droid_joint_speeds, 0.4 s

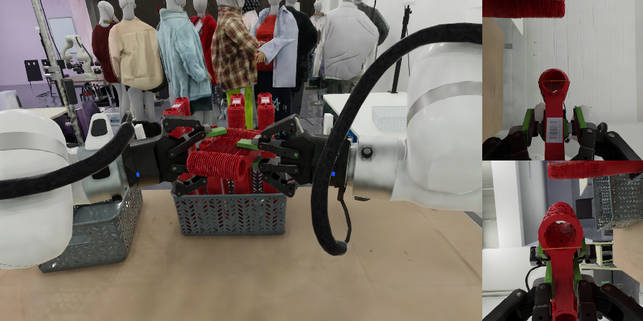R joints 76 -34 -40 -149 125 148 -61, 402 -30 314, 36 93 0, 0 0 -100, 18. L joints -19 -22 -13 -147 -131 129 48, 428 12 314, 40 -92 1, 0 1 100, 48. Camera -40 -44 507, 90 5 -42, 3 -100 -5

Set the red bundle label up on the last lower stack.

[0.00, 0.00, 0.00, 0.00, 0.00, 0.00, 0.00, 0.99, -0.01, 0.00, -0.02, 0.01, -0.02, 0.01, 0.01, 0.94]
